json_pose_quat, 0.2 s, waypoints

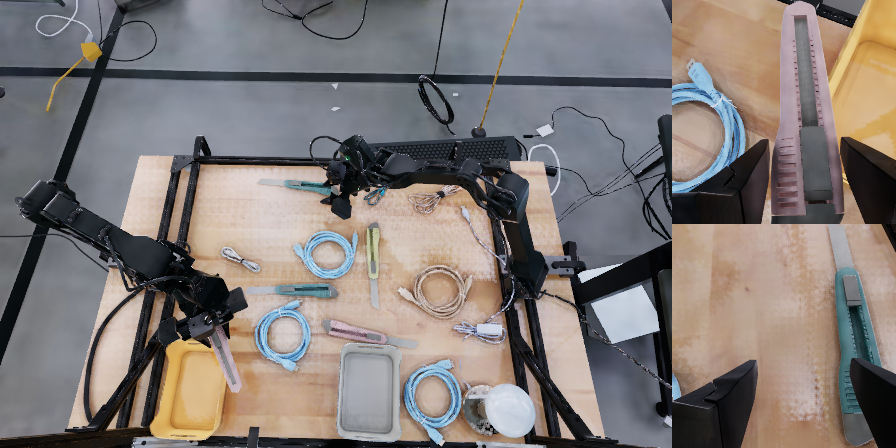R 233 42 67, 6 71 -70, 99 -10 -3, 49. L -165 259 135, -51 -27 -82, -47 88 0, 35. Camera -295 4 1033, 41 1 -91, 2 -100 0
{"right": {"position": [0.233, 0.042, 0.067], "rotation": [0.269, -0.688, -0.614, -0.280], "gripper": 0.049}, "left": {"position": [-0.165, 0.259, 0.135], "rotation": [0.295, 0.230, -0.925, 0.071], "gripper": 0.035}}

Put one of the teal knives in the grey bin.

{"right": {"position": [0.247, 0.038, 0.062], "rotation": [0.262, -0.692, -0.614, -0.276], "gripper": 0.050}, "left": {"position": [-0.176, 0.269, 0.134], "rotation": [0.292, 0.199, -0.934, 0.057], "gripper": 0.000}}
